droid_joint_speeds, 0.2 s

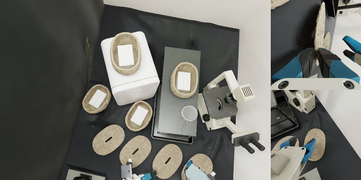R joints -35 45 -32 4 42 126, 206 -409 116, 52 -37 -77, -51 -86 7, 73. L joints -83 96 -25 -33 -42 60, 138 -173 53, 44 -80 -40, 20 -34 92, 7. Camera 306 -25 1232, 28 4 -96, 16 -99 0

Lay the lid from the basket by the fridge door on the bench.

[0.00, 0.00, 0.00, 0.00, 0.00, 0.00, 0.45, -0.02, 0.02, -0.01, -0.03, -0.01, 0.02, 0.98]
